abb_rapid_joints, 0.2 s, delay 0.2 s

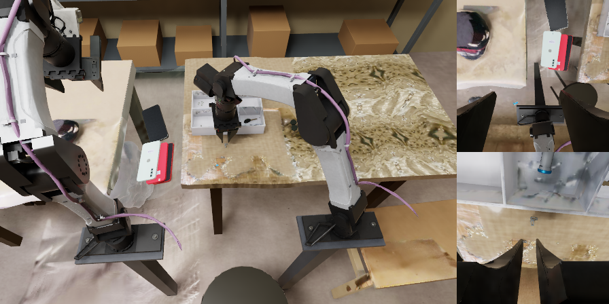R joints 45 123 101 -58 5 40, 295 8 49, 17 5 -98, 10 -99 -3, 17. L joints 11 86 111 -87 4 9, 278 348 304, 47 2 -88, 2 -100 -1, 87. Camera -240 40 777, 55 -4 -83, -6 -100 1
T_ROB_R: MoveAbsJ [45.1,123.5,100.9,-58.2,5.2,39.6], vmax, fine, tool0;
T_ROB_R: g_MoveTo 16.9;
T_ROB_L: MoveAbsJ [11.2,86.0,110.5,-86.8,4.3,9.2], vmax, fine, tool0;
T_ROB_L: g_MoveTo 86.8;

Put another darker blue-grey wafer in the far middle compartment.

T_ROB_R: MoveAbsJ [45.2,126.0,101.3,-58.5,5.9,39.5], vmax, fine, tool0;
T_ROB_R: g_MoveTo 17.6;
T_ROB_L: g_MoveTo 87.0;
